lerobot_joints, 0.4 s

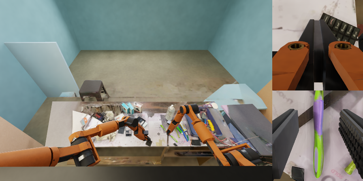R joints 132 -82 -110 -46 21 83 -32, 489 -273 41, 3 4 -100, 65 -76 -1, 37. L joints -118 -114 143 -24 -43 40 63, 441 -99 24, -2 -52 -85, -100 3 0, 0. Torso joints 150. Base. Camera 54 1 956, 71 0 -71, 0 -100 0
{"right_j1.pos": 132.2, "right_j2.pos": -82.4, "right_j3.pos": -110.3, "right_j4.pos": -45.9, "right_j5.pos": 20.9, "right_j6.pos": 82.9, "right_j7.pos": -31.9, "right_grip.pos": 52, "left_j1.pos": -118.4, "left_j2.pos": -114.4, "left_j3.pos": 142.6, "left_j4.pos": -23.6, "left_j5.pos": -43.0, "left_j6.pos": 39.8, "left_j7.pos": 62.7, "left_grip.pos": 0, "t1.pos": 150.0, "forward.pos": 0.0, "left.pos": 0.0, "turn_left.pos": 0.0}

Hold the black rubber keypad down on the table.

{"right_j1.pos": 132.8, "right_j2.pos": -82.9, "right_j3.pos": -110.7, "right_j4.pos": -43.8, "right_j5.pos": 20.5, "right_j6.pos": 82.1, "right_j7.pos": -31.9, "right_grip.pos": 46, "left_j1.pos": -118.7, "left_j2.pos": -114.8, "left_j3.pos": 142.1, "left_j4.pos": -22.2, "left_j5.pos": -43.4, "left_j6.pos": 39.3, "left_j7.pos": 63.7, "left_grip.pos": 0, "t1.pos": 150.0, "forward.pos": -0.1, "left.pos": 0.0, "turn_left.pos": 0.0}
